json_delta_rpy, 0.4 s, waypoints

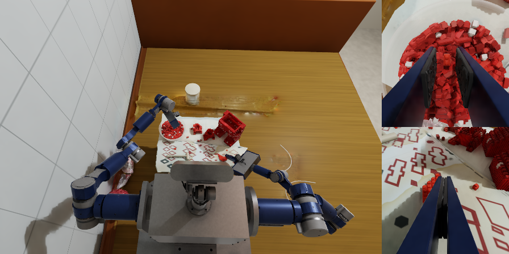R 384 -191 39, 56 66 -51, 76 -65 0, 0. L 586 131 64, 12 -21 -97, -86 -52 0, 19. Camera -145 25 1247, 51 0 -86, 3 -100 1

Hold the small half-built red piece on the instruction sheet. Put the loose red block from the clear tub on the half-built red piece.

{"right": {"position": {"x": 0.6, "y": 1.5, "z": -4.9}, "rotation": {"roll": 0.3, "pitch": -0.1, "yaw": -0.2}}, "left": {"position": {"x": -0.2, "y": -0.2, "z": -4.8}, "rotation": {"roll": 0.1, "pitch": 0.0, "yaw": 0.2}}}
